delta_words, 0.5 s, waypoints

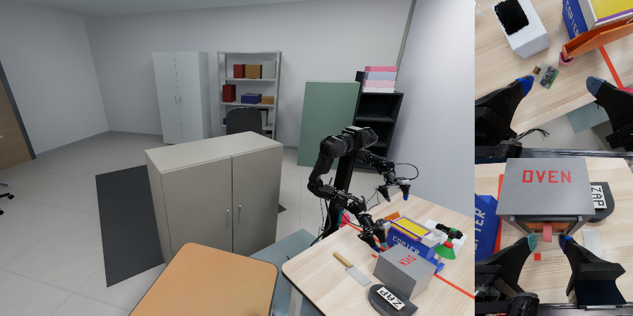R 636 752 756, 34 64 -68, -90 0 -44, 36. L 883 693 1050, 10 76 -64, -99 1 -14, 94. Camera 843, 0 39 92, 100 0 0

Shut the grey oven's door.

R near 1 tipaway 0 close 15 L right 0 tipaway 0 open 1
